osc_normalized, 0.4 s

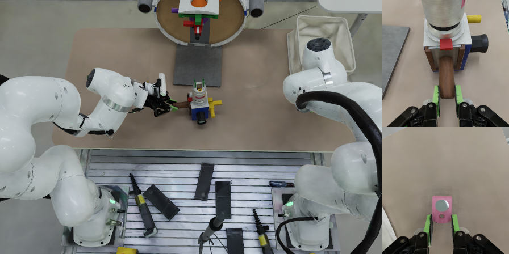R 364 -429 55, -11 -26 -96, -92 40 -1, 29. L 351 109 70, 8 -74 -67, -99 -10 -1, 24. Camera -245 18 1165, 42 2 -91, 2 -100 -1

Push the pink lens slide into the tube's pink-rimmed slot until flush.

[-0.161, 0.255, 0.063, 0.007, 0.004, 0.340, 1.00, 0.000, 0.000, 0.000, 0.000, 0.000, 0.000, 1.00]
